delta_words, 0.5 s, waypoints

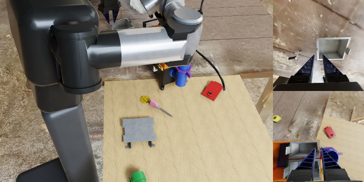R 203 682 897, 49 85 21, 40 0 -92, 21. L -140 813 1305, 0 100 -1, 89 0 46, 30. Camera 895, 0 73 69, 100 0 0

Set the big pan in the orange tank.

R right 0 tipaway 0 open 1 L left 1 down 21 cw 1 close 1
